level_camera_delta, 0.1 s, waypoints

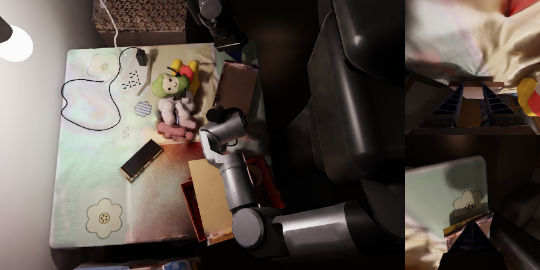R 145 918 573, 45 88 -16, 87 -47 -12, 0. L 106 923 353, 17 87 46, -94 0 34, 45. Camera 956, 0 96 28, 100 0 0

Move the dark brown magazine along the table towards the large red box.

R514499467498514501500 L488498485494515503499
